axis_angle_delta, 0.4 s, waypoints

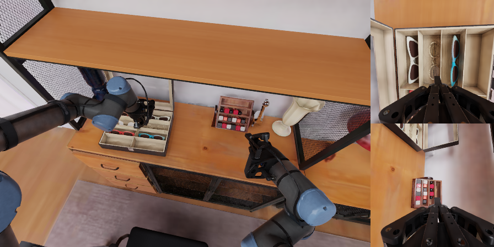R 574 -246 265, 81 39 -44, 47 3 88, 0. L 657 224 84, 12 -9 -99, -99 -7 -12, 0. Camera 217 -73 855, 52 10 -85, 19 -98 0

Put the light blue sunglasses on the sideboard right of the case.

right position: 0.0 0.1 0.1; rotation: 0.81 -0.34 0.47 0.1; gripper: 0.0
left position: -3.5 -1.7 -0.6; rotation: 0.60 0.79 -0.10 9.1; gripper: 0.0
